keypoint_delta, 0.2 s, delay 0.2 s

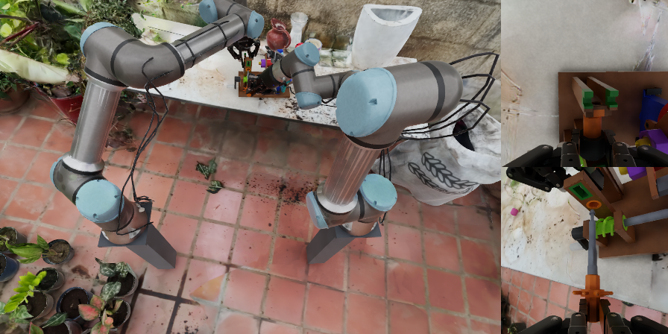R 18 819 810, -56 79 25, 82 58 3, 17. L 1 822 976, 16 97 -16, 99 -16 3, 29. Camera 944, 2 87 50, 100 -2 0

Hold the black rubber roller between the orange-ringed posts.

R500500500514509501487490500 L505502500471504499528495501
